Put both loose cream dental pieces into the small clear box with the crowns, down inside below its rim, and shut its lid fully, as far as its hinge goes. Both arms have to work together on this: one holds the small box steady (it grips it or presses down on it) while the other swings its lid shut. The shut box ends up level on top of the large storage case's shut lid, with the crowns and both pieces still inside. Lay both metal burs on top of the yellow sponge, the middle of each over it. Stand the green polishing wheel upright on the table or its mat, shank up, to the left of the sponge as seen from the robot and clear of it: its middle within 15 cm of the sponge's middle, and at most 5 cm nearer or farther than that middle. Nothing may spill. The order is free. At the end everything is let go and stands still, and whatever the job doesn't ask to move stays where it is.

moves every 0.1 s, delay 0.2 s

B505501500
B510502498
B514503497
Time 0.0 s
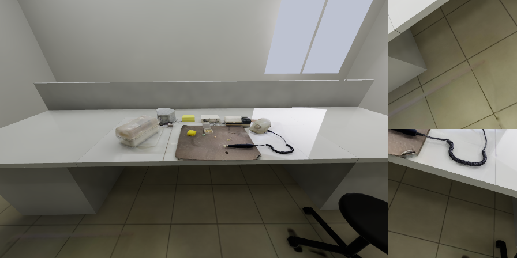C528 R619539311498556583595476519069 L378539314501577564585533459068 E500529

B517505497
B518506496
B518506495
B518506495
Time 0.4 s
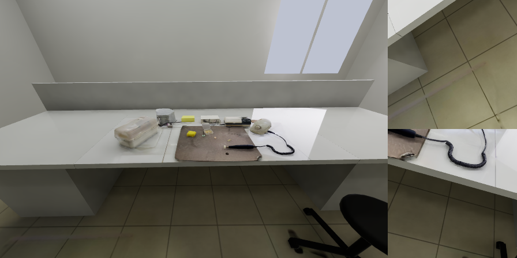C528 R620538308498556583595476518069 L379538312501577564585533459068 E500529

B518505495
B518505496
B518505496
B518506496
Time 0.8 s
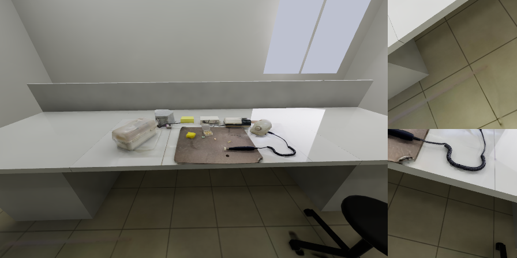C529 R620542309498556583595476519069 L379542311500577564585533460068 E500529

B518506496
B518506496
B518506495
B518506495
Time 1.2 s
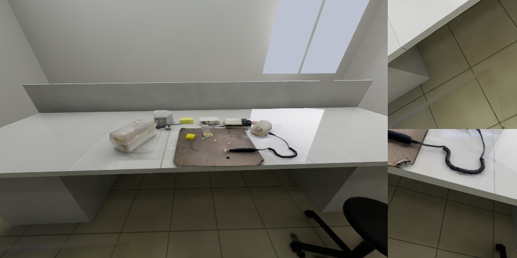C528 R623542310498556583595476519069 L382542313501577564585533460068 E500529

B518506495
B518506496
B518506496
B518505496
